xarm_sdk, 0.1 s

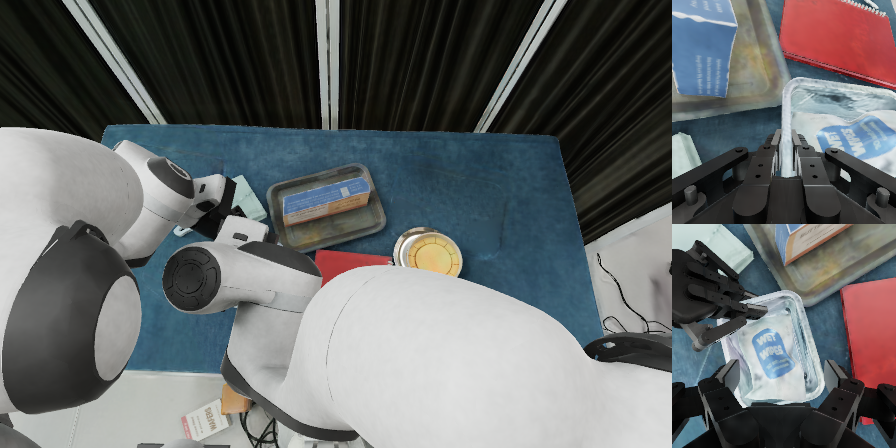R 366 122 121, 27 -2 -96, -24 -97 -5, 76. L 450 149 39, -21 -62 -76, -96 -1 27, 8. Camera 178 -24 843, 38 -1 -93, 2 -100 1
right.set_servo_cartesian([365.8, 122.4, 121.5, -177.2, -15.5, -14.4])
right.set_gripper_position(755)
left.set_servo_cartesian([450.0, 148.7, 39.3, 160.2, -36.1, -77.3])
left.set_gripper_position(78)

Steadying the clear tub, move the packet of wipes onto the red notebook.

right.set_servo_cartesian([342.8, 138.3, 121.5, -179.5, -17.9, -6.5])
right.set_gripper_position(756)
left.set_servo_cartesian([451.1, 147.5, 38.3, 160.2, -36.1, -77.3])
left.set_gripper_position(2)
